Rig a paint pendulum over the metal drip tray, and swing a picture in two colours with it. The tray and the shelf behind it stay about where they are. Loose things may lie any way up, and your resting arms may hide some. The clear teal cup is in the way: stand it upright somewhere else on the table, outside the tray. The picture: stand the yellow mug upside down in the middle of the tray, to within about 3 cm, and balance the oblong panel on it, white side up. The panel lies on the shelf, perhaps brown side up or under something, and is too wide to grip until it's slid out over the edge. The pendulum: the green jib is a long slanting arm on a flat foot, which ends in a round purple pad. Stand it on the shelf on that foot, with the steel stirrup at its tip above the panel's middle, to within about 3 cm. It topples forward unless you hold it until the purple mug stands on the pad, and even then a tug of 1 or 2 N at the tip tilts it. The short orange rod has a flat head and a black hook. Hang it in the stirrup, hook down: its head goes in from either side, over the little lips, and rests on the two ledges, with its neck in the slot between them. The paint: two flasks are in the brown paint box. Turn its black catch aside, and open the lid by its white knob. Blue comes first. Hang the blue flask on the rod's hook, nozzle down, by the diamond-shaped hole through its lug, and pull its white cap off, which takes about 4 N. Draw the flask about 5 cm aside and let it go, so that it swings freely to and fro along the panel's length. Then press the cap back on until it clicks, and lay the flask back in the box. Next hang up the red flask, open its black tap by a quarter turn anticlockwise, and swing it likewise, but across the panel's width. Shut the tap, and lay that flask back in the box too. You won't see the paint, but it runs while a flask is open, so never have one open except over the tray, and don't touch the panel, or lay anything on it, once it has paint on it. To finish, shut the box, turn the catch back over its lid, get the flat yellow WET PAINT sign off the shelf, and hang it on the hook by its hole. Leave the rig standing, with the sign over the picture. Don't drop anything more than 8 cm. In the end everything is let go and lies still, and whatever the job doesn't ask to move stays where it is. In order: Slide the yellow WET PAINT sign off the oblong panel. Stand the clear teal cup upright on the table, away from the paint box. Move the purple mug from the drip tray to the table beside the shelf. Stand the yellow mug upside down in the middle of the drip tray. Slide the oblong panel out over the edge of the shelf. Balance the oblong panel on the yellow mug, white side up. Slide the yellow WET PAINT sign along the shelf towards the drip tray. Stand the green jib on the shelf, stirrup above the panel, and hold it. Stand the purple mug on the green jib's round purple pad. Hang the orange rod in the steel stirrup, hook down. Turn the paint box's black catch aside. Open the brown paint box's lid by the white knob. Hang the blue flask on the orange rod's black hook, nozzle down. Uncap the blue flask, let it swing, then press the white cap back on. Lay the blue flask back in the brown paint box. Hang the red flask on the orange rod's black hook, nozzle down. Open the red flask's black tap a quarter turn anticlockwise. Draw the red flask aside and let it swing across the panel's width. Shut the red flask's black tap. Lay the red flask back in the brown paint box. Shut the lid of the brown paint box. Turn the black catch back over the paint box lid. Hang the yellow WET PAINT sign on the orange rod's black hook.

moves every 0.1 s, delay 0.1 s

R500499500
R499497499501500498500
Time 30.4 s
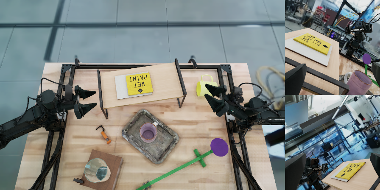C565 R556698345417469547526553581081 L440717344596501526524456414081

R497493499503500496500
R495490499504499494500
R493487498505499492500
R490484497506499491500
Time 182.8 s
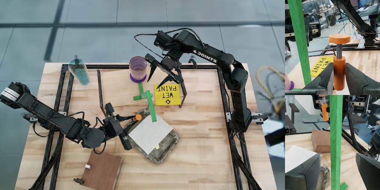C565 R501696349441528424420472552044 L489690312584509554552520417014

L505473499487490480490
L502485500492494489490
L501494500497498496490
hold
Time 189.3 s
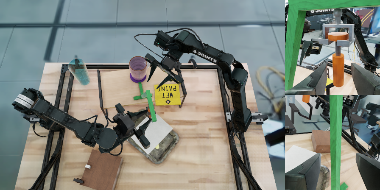C565 R501696349441528424420472552044 L499685313580502560560501420029

L492500494
L495500496
L495500498
L495500497
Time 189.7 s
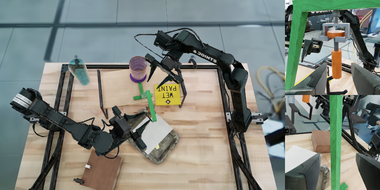C565 R501696349441528424420472552044 L497685311580502560560501420029

L494500496
L495500496
L495500497
L496500498
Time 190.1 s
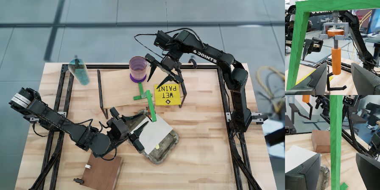C565 R501696349441528424420472552044 L495684309580502560560501420029

L496501498
L496500497
L495500497
L496499498
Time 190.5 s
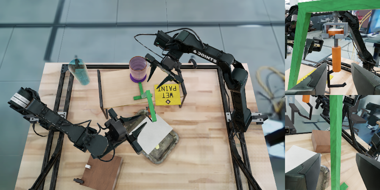C565 R501696349441528424420472552044 L493684308580502560560501420029

L496499498
L496499498499500500500
L495501497
L496500498
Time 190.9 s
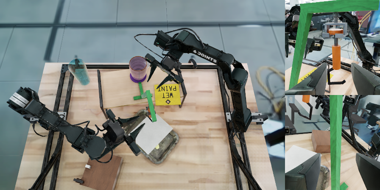C565 R501696349441528424420472552044 L492685307580502560560500420029

L497500498
hold
hold
hold
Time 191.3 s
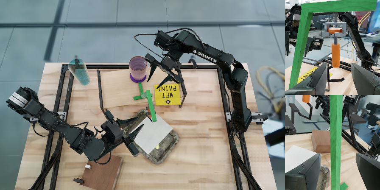C565 R501696349441528424420472552044 L491684306580502560560500420029

hold
L500500500501500501500
L501502497503502503500
L502504493505503505500
L503506489508505508500
L504508485512507511500
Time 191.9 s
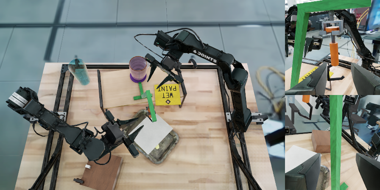C565 R501696349441528424420472552044 L491686304582504558557509418029

L504509482515509514500
L503512479517511516500
L502515476519513518500
L501517474521514519500
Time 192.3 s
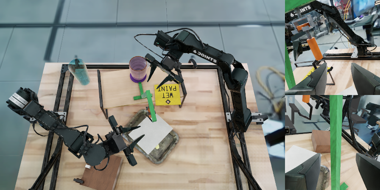C565 R501696349441528424420472552044 L492690298587509548542534416029

L499519472524516520500
L497521471526518520500
L495524469528520521500
L491526469529521522500
